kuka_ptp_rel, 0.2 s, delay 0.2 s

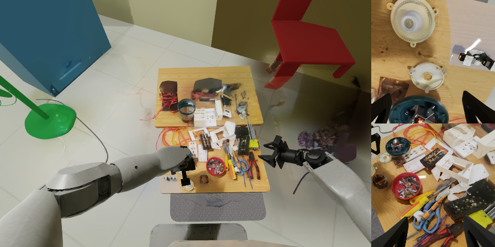R joints 9 -44 17 86 -15 -6 41, 470 -301 255, 44 63 -64, 82 -57 0, 61. L joints 38 25 -92 -64 -55 -20 48, 440 78 84, -2 0 -100, -18 98 0, 78. Torso joints -414. Base. Camera 158 59 1059, 50 0 -86, -1 -100 -1

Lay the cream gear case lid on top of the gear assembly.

R: GRIP(61.8)
L: PTP_REL {A1 -0.81, A2 -1.37, A3 1.55, A4 3.19, A5 -3.24, A6 -1.56, A7 -2.28}
L: GRIP(83.9)
